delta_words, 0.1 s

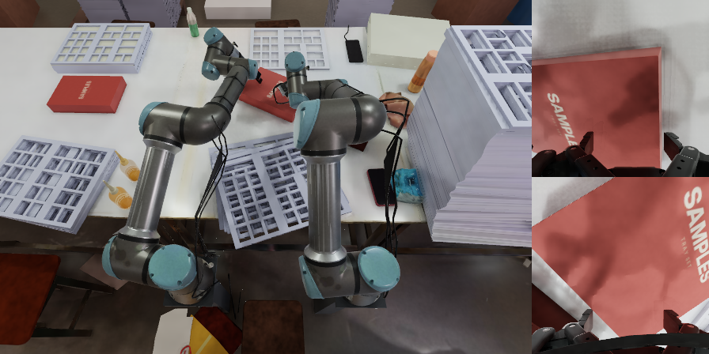R 156 932 1002, 19 88 43, -49 -29 82, 87. L -63 931 1093, 51 85 15, -73 33 60, 87. Camera 984, -1 86 51, 100 1 0

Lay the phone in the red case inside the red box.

R up 10 tipaway 0 open 1 L left 1 up 2 open 1
